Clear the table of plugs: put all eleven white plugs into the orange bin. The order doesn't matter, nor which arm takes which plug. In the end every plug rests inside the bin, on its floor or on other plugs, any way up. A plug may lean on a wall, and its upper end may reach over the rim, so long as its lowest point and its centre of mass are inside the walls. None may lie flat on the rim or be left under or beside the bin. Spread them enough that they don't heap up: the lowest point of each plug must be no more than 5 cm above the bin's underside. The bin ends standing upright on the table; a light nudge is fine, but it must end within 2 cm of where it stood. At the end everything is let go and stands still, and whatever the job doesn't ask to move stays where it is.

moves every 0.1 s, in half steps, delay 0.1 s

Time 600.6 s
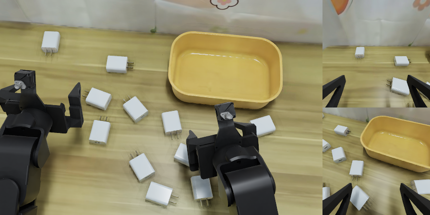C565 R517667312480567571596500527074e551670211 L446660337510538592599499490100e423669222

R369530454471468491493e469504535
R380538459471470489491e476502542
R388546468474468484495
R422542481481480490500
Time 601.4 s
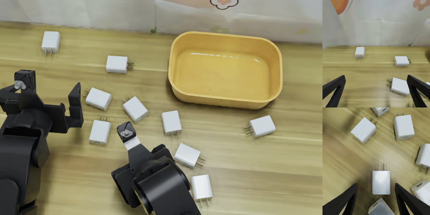C565 R487677300472585545586501551061e541671219 L446660337510538592599499490100e423669222

R504510504
R504510504
R504510504
R504506504
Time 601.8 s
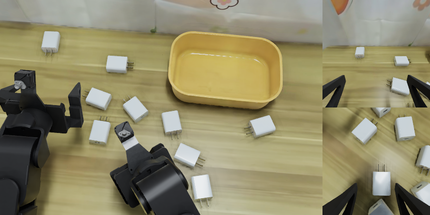C565 R487678300473585545586500552061e542671221 L446660337510538592599499490100e423669222

R502502504
hold
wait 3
R508516503
R515532509498502500500
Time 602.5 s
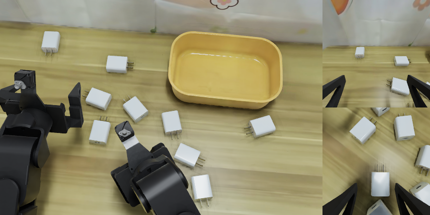C565 R487679301473585546586499552061e543671221 L446660337510538592599499490100e423669222

R514550503
R506556499e526498496
R501546492496500500495e524498498
R501534488496498498495
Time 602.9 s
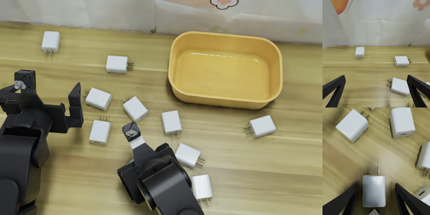C565 R490688302475586545586499551059e546671220 L446660337510538592599499490100e423669222

R493514495498500502462
R493510493498500502465
R495508492496500500479e511498505
R497506492496500500486e513498507
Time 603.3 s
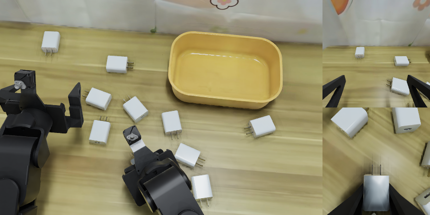C565 R489688303474585546587500550036e548670221 L446660337510538592599499490100e423669222

R497482494502496500486
R497460494504498504486
R518424522511508509490
R537390553521516514490
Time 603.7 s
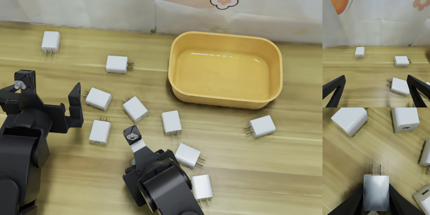C565 R490686302475585545587499550036e550670223 L446660337510538592599499490100e423669222

R563394588525524512490
R574416599521528510490e520490560
R580448601515530507490e522488560 L513500491492502501494
R586468600512530503490 L526502481484502502494
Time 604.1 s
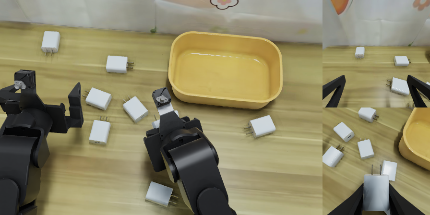C565 R504668321480576562595499532036e552668233 L446662337510542590599499490096e424669223

R586490600506532503490 L549504469472506503485
R586498600504532504490 L572512459460510504488
R584502602504532502490 L577516461460510504484
R582504603504532502490 L573522465460508504490
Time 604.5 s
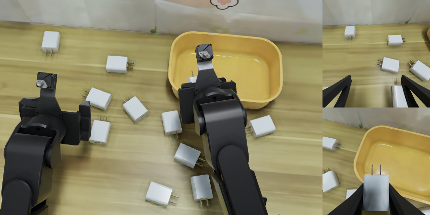C565 R522665342494571570600499510036e555665244 L456668328511567573599500485075e428670226

R577510595502530502490 L565534468460506506486
R573512589502528502490e506472562 L564542472462506504492e525500534
R546512564500518502490e507478548 L544544482472504503495e506500526
R528512540498510500490 L524538494484506504500
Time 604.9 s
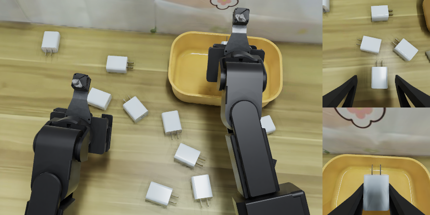C565 R536665358506569572600499492035e556661254 L466674322510583555599499483061e433671230

R513510515498506502490 L506522499492502503500
R504508504 L502512502
L504504502
L502502502
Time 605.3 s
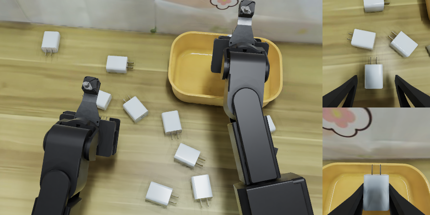C565 R539667362509569572599499488035e556659257 L467678321510586551598499482060e433671231

L502502502
L502502502
L502502502
hold
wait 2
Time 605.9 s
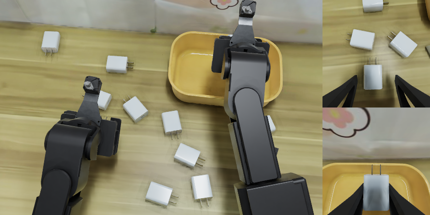C565 R539667362509569571599500488035e556659258 L468678321510586551598499482060e433671231

R496516498490500501490 L492518499
R496534496480500502490 L486534497500498500500
R494556499478502504490 L481552494
R492570497478502504490 L487564487494498501500
R491576495482500502490 L489552489494498501500
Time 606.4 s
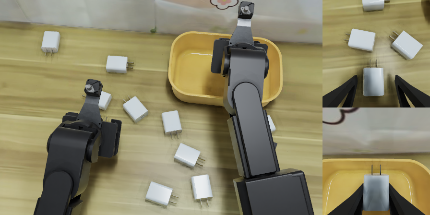C565 R539674362508577563599500487036e556658259 L467683322510585552598500481060e432670230

R496572496490500501490 L489536491e477498494
R498552496496500500514 L489520495498498500461e476498500
R495540492496500500511e508502495 L489514495498500504461
R493524491496498500509e510500497 L497506494498500500476
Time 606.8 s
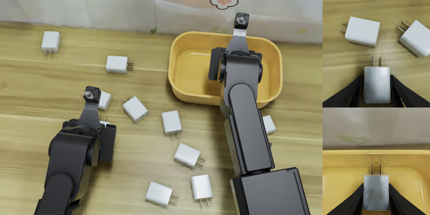C565 R539684362508580560599501486041e555658260 L466688322509585551599500483041e430670229

R497514488496496496500 L499502494498500500486
R507484491 L500480496502500500486
R505462493 L502458496506502499486
R497412494508494497500 L530420517512514497490
